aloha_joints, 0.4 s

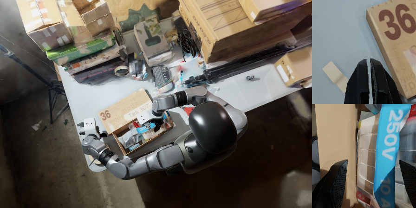R joints -83 5 61 20 43 76 40, 160 139 82, -31 36 -88, 95 12 -29, 55. L joints -13 67 5 35 -26 28 -53, 270 392 54, 58 -16 -80, -27 -96 0, 2. Camera 4 187 1072, 25 -10 -96, -39 -92 0
[-0.219, 1.174, 0.089, 0.604, -0.446, 0.485, -0.929, 0.03, -1.456, 0.090, 1.064, 0.345, 0.742, 1.323, 0.693, 0.67]

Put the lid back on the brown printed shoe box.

[-0.219, 1.174, 0.089, 0.604, -0.446, 0.485, -0.929, 0.03, -1.686, -0.033, 1.025, 0.405, 0.792, 1.328, 0.949, 0.67]
